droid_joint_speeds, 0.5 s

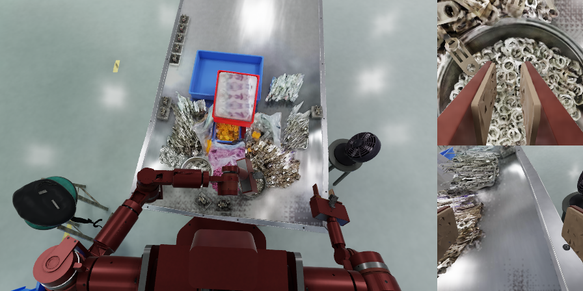R joints 60 -77 -73 -116 38 24 0, 330 -424 81, 91 -2 -41, -16 -93 -32, 74. L joints 21 110 8 -64 -66 55 -11, 371 -138 45, 12 -43 -89, -98 -21 -3, 15. Camera 79 4 1167, 37 3 -93, 5 -100 -1

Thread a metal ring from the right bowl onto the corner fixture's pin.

[0.00, 0.00, 0.00, 0.00, 0.00, 0.00, 0.00, 0.00, -0.02, -0.01, 0.08, 0.01, -0.05, -0.07, -0.01, 0.81]
